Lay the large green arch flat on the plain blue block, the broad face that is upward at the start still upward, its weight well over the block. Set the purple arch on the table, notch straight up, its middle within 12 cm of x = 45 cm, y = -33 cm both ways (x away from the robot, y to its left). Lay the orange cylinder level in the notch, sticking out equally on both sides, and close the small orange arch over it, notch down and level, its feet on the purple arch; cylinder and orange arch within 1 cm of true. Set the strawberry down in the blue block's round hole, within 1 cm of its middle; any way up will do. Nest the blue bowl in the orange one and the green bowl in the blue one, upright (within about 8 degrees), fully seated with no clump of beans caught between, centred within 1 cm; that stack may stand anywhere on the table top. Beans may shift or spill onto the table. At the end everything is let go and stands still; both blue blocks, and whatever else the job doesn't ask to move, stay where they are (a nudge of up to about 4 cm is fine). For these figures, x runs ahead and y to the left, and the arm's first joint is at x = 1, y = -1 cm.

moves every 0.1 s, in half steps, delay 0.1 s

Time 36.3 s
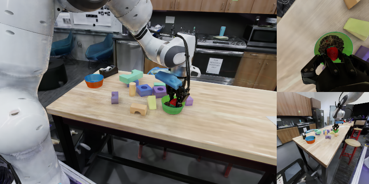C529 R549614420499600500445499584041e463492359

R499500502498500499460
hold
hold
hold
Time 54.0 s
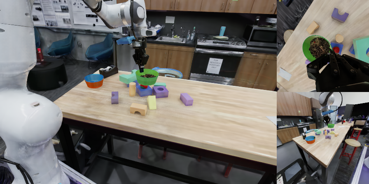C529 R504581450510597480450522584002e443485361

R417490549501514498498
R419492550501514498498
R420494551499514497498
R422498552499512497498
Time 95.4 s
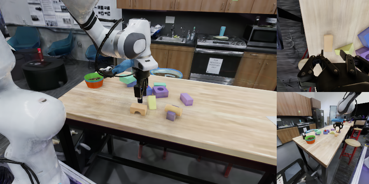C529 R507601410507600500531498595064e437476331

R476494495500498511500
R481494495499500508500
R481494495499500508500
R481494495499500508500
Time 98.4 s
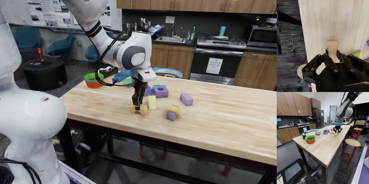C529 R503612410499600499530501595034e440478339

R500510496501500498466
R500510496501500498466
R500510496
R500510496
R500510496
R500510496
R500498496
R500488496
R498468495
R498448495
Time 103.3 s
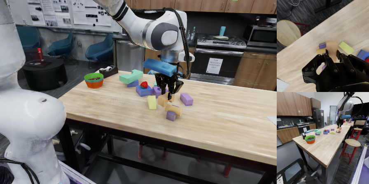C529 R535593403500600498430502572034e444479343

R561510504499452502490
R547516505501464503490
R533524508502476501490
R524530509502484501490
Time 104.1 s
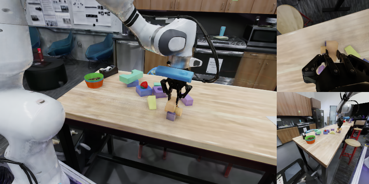C529 R542599402499600495414501552034e448482352

R518524514506494496490
R517520511505496498490
R516522508505496498490
R516520508505496498490
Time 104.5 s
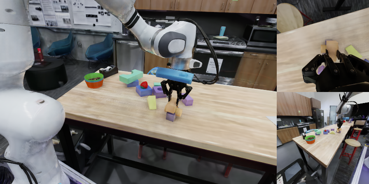C529 R542601402499600495414502551034e448483353

R515514510505496498490
R515510512508496497490
R517506513508496497490
R515504512508496497490
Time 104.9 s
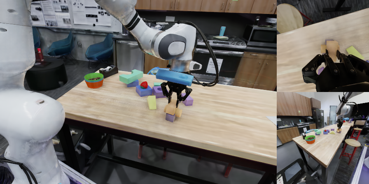C529 R542602402499600494414502551034e449484354

R515504512508496497490
R515504512508496497490
R512504509505496498490
R509504505
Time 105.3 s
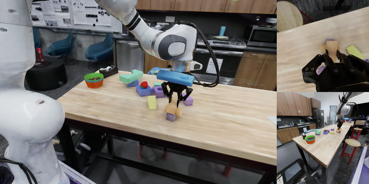C529 R543602403499600497414501550034e449484354

R505502504
R503502503
hold
hold
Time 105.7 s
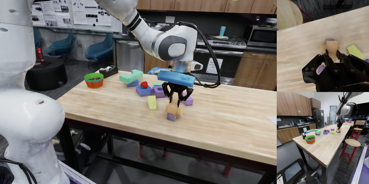C529 R544603403500600498413501549034e449484355

hold
R502500501500500500515
R502500501500500500515
R500500500500500500515
R500500500500500500508
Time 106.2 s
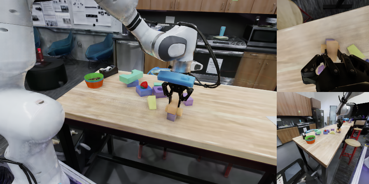C529 R544603404500600498413501549045e449484355

hold
R500494500
R500494500
R498496499
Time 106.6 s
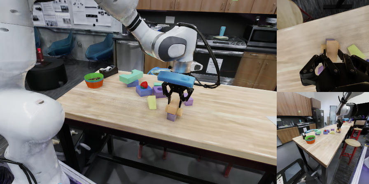C529 R544603404500600498413501549049e450484355

R498496499
R496498499
R496498499
R496478499500500500526
R496460499500500500526
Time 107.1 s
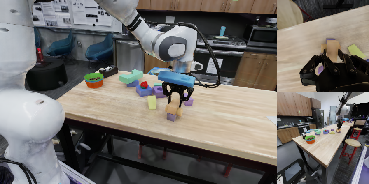C529 R545603404500600498413501549049e450484355

R496416499500500500536
R491378495497500501526
R490380492497502501517
R487400489497504501508
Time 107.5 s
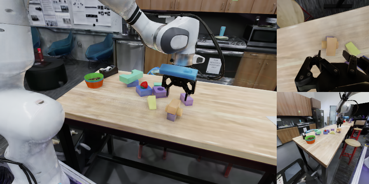C529 R546594405501600499412501548085e448483352

R486442486497506501500
R489476485493506502500
R491494486491506501500
R492502486491504501500
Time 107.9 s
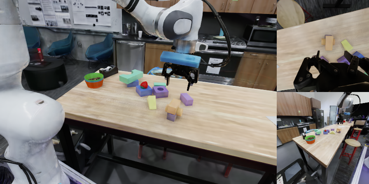C529 R545583405500600501412500548088e446480346

R494502489491504501500
R494500489491504501500
R495500492494504500500
R497498497
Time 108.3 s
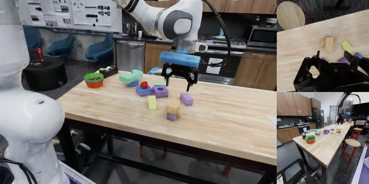C529 R544584404500600499413500549088e446480346

hold
hold
hold
hold
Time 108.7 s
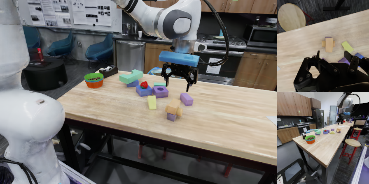C529 R544584404500600497413501550088e446480346

hold
hold
hold
hold
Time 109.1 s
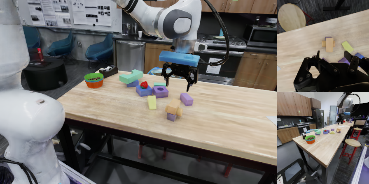C529 R544584404500600497413502550088e446480346

hold
hold
hold
hold
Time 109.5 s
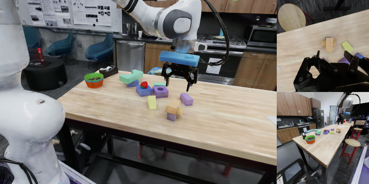C529 R544584404500600497413502550088e446480346

hold
hold
hold
hold
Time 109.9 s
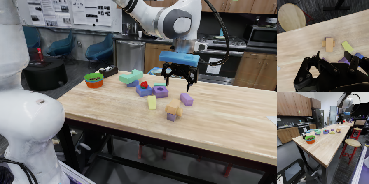C529 R544583404500600498413502550088e446480346

done
